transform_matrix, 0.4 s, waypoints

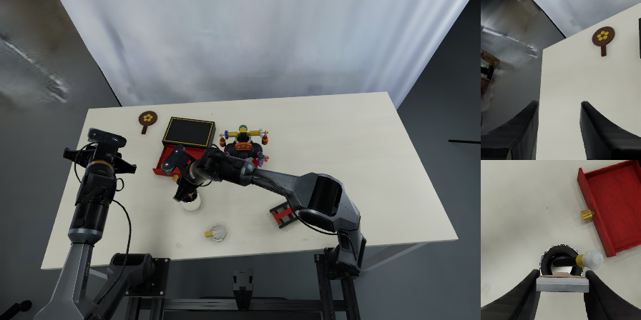R 229 155 202, 27 43 -86, 85 -53 0, 33. L 269 361 322, 80 34 -50, 0 -83 -56, 31. Camera -161 4 934, 53 -2 -85, -5 -100 -1
right matrix: 0.457 0.848 0.269 0.229 0.731 -0.531 0.429 0.155 0.506 0.000 -0.862 0.202; gripper: 0.033
left matrix: 0.605 -0.002 0.796 0.269 -0.450 -0.826 0.340 0.361 0.657 -0.564 -0.501 0.322; gripper: 0.031

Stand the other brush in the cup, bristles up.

right matrix: 0.458 0.847 0.269 0.229 0.736 -0.531 0.421 0.156 0.500 0.005 -0.866 0.183; gripper: 0.021
left matrix: 0.606 -0.001 0.796 0.269 -0.448 -0.827 0.340 0.361 0.657 -0.563 -0.501 0.322
